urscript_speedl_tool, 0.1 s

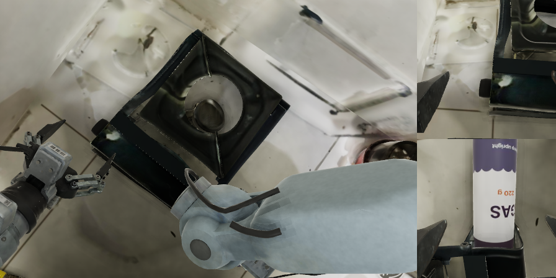R 105 759 -90, 12 99 -11, -68 0 -74, 101. L -127 689 67, 43 63 64, 83 0 -56, 101. Camera 869, 11 99 9, 99 -11 0

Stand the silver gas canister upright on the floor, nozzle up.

speedl(in_tool([0.014, 0.016, 0.028, -0.03, 0.32, 0.05]), a=5) # right
rq_move(0) # right
speedl(in_tool([0.000, 0.000, 0.000, 0.00, 0.00, 0.00]), a=5) # left
rq_move(0) # left
